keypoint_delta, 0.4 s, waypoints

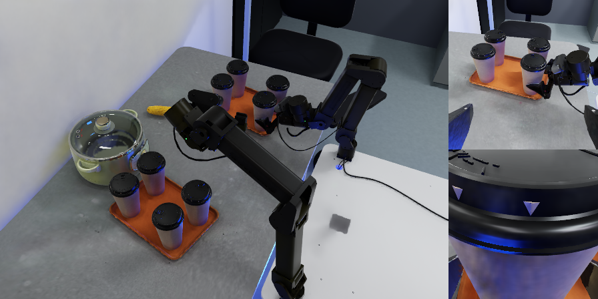R 154 1049 1202, -75 35 56, 60 0 80, 87. L -4 719 832, 30 37 88, 95 -3 -31, 88. Camera 1111, 0 72 70, 100 0 0

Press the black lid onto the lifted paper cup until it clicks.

R533485477496500495501500503 L500501500500500500500499499
